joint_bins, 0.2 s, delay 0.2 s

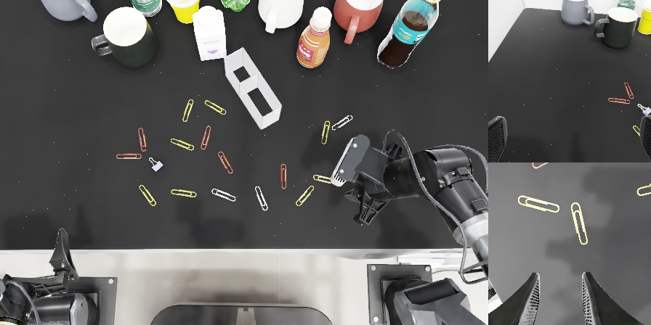R joints 13 72 -42 15 58 -54, 199 -205 91, 8 28 -96, 87 -49 -7, 29. L joints 0 0 -30 2 63 -5, 108 314 202, 86 6 -51, 9 -100 3, 99. Camera 54 -5 893, 24 -1 -97, -3 -100 0

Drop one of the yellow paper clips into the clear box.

128 142 122 134 126 112 56 128 128 128 128 128 128 255
